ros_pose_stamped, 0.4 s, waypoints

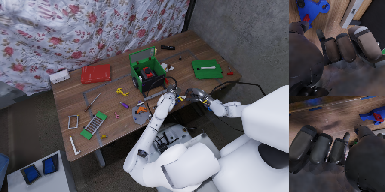R 367 -171 46, 30 40 -87, -78 63 3, 16, tips -59 -148 230, -59 -174 228, -25 -142 141, -5 -144 132, 11 -151 128. L 380 -86 61, 0 0 -100, 87 -50 0, 20, tips -68 149 214, -69 181 218, -35 149 126, -22 154 116, -3 163 109. Camera 30 341 963, 46 -23 -86, -45 -89 0
right_pose: {position: {x: 0.3673, y: -0.1707, z: 0.0462}, orientation: {x: -0.412, y: 0.874, z: 0.123, w: 0.227}}
right_gripper: {position: 0.0164}
right_thumb: {thumb_x: -0.0594, thumb_y: -0.1482, thumb_z: 0.2298}
right_index: {index_x: -0.0593, index_y: -0.1736, index_z: 0.2277}
right_middle: {middle_x: -0.0250, middle_y: -0.1421, middle_z: 0.1415}
right_ring: {ring_x: -0.0052, ring_y: -0.1436, ring_z: 0.1316}
right_little: {little_x: 0.0111, little_y: -0.1509, little_z: 0.1279}
left_pose: {position: {x: 0.3797, y: -0.0863, z: 0.0608}, orientation: {x: -0.866, y: -0.501, z: -0.003, w: 0.001}}
left_gripper: {position: 0.0198}
left_thumb: {thumb_x: -0.0676, thumb_y: 0.1493, thumb_z: 0.2142}
left_index: {index_x: -0.0693, index_y: 0.1810, index_z: 0.2185}
left_middle: {middle_x: -0.0349, middle_y: 0.1494, middle_z: 0.1255}
left_ring: {ring_x: -0.0216, ring_y: 0.1537, ring_z: 0.1162}
left_little: {little_x: -0.0026, little_y: 0.1626, little_z: 0.1085}

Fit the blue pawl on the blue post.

right_pose: {position: {x: 0.3676, y: -0.1704, z: 0.0468}, orientation: {x: -0.412, y: 0.874, z: 0.123, w: 0.228}}
right_gripper: {position: 0.0190}
right_thumb: {thumb_x: -0.0589, thumb_y: -0.1489, thumb_z: 0.2295}
right_index: {index_x: -0.0591, index_y: -0.1729, index_z: 0.2274}
right_little: {little_x: 0.0110, little_y: -0.1510, little_z: 0.1279}
left_pose: {position: {x: 0.3764, y: -0.0942, z: 0.0584}, orientation: {x: -0.863, y: -0.505, z: -0.001, w: 0.005}}
left_gripper: {position: 0.0193}
